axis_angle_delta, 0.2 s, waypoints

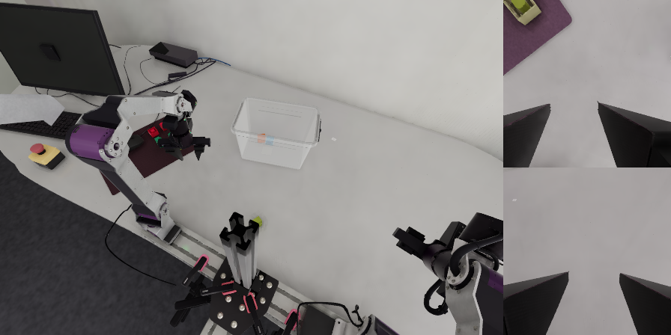R 228 -339 189, 56 -12 -82, -20 -98 1, 59. L 241 360 87, 1 1 -100, 49 -87 0, 54. Camera -83 -64 716, 51 28 -82, 48 -88 0

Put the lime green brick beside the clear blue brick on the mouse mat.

right position: 0.0 0.0 0.0; gripper: 6.0
left position: -1.7 -7.3 0.4; rotation: -0.01 0.00 -1.00 17.5; gripper: 5.4
